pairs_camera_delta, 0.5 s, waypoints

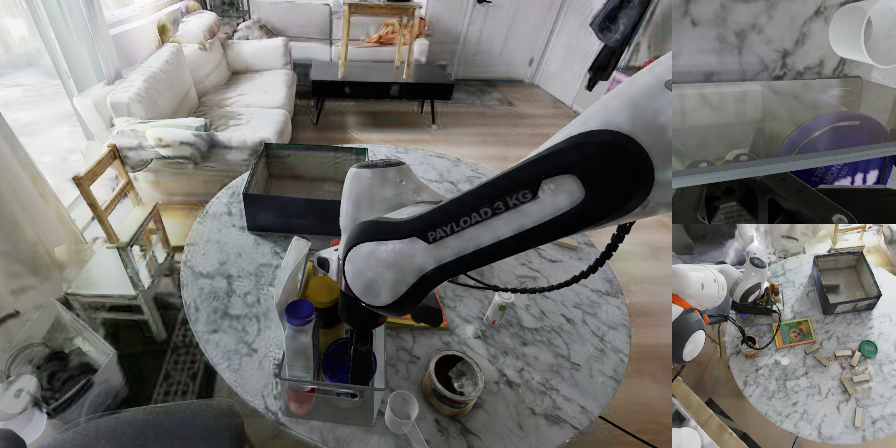R 35 242 577, -5 92 38, -7 38 -92, 89. Camera 597, 5 -78 -63

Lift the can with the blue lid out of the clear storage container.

position x=+4 y=-2 z=-4 rotation rx=-0.7 ry=+0.0 rz=+1.7 grip=-15
